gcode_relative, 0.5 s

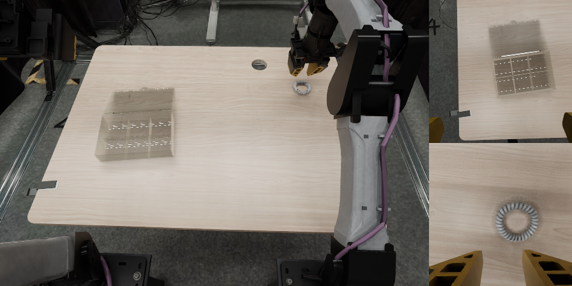R 507 -229 71, 5 1 -100, 11 -99 -1, 32. L 271 271 322, 47 -1 -88, 1 -100 1, 94. Camera -29 -11 574, 51 3 -86, 3 -100 -1

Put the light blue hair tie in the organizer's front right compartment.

T1 G91 G1 X-0.7 Y0.3 Z0.3 A0.0 B0.0 C0.0 S30.4
